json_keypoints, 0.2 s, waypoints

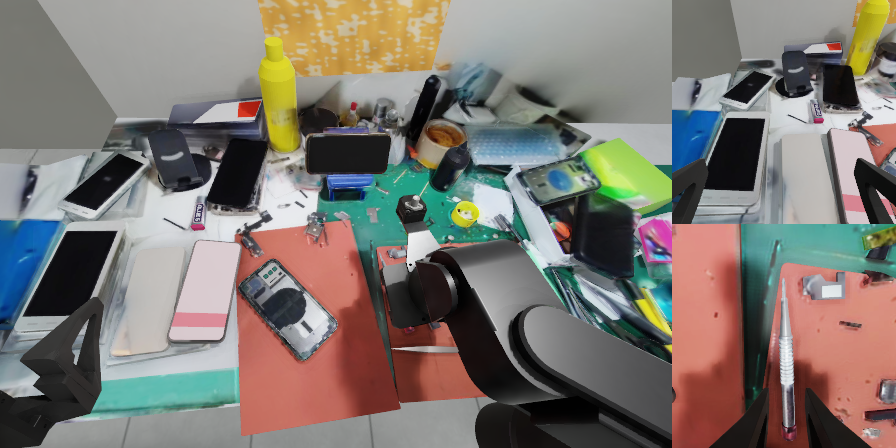R 480 -130 44, 25 5 -97, 17 -99 -1, 23. L 441 242 148, 94 2 -35, 2 -100 0, 99. Camera 364 -4 422, 52 -9 -85, -6 -100 7
{"right": {"points": [450.5, -136.2, 159.9, 476.7, -108.9, 44.0, 483.9, -151.7, 43.6]}, "left": {"points": [328.1, 239.1, 189.4, 442.1, 182.4, 147.7, 439.2, 301.5, 148.1]}}

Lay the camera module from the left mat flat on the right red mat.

{"right": {"points": [466.2, -112.3, 188.5, 502.5, -76.5, 74.4, 507.1, -145.9, 75.3]}}
